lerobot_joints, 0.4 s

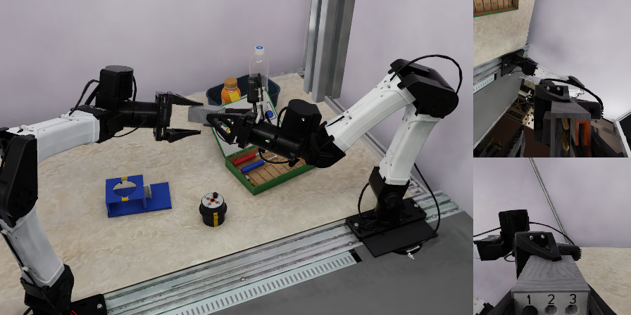R joints 76 79 36 56 28 19, 182 -23 301, 68 71 19, 71 -56 -42, 58. L joints -43 86 65 1 56 -97, 206 16 290, -18 -96 -20, 38 -25 89, 56. Camera -643 245 909, 72 -27 -64, -36 -93 -1
{"right_j1.pos": 75.6, "right_j2.pos": 79.1, "right_j3.pos": 36.2, "right_j4.pos": 55.7, "right_j5.pos": 28.2, "right_j6.pos": 18.9, "right_grip.pos": 62, "left_j1.pos": -42.6, "left_j2.pos": 86.1, "left_j3.pos": 65.2, "left_j4.pos": 0.8, "left_j5.pos": 55.7, "left_j6.pos": -97.4, "left_grip.pos": 60}

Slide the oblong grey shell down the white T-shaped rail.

{"right_j1.pos": 75.6, "right_j2.pos": 79.1, "right_j3.pos": 36.2, "right_j4.pos": 55.7, "right_j5.pos": 28.2, "right_j6.pos": 18.9, "right_grip.pos": 18, "left_j1.pos": -42.7, "left_j2.pos": 86.2, "left_j3.pos": 67.1, "left_j4.pos": 0.6, "left_j5.pos": 55.0, "left_j6.pos": -97.5, "left_grip.pos": 60}
